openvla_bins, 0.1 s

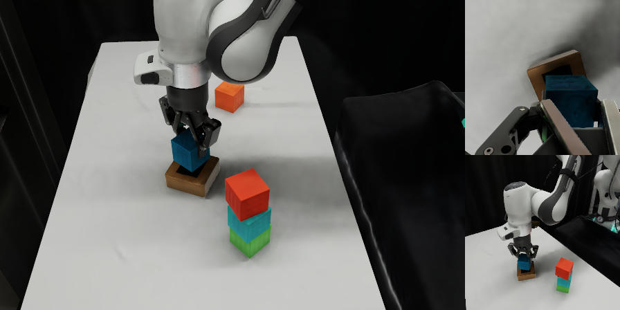R -80 -18 903, 0 72 69, 76 45 -47, 47. Camera 709, 0 -72 -70

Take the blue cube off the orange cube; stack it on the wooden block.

128 130 130 128 128 128 22
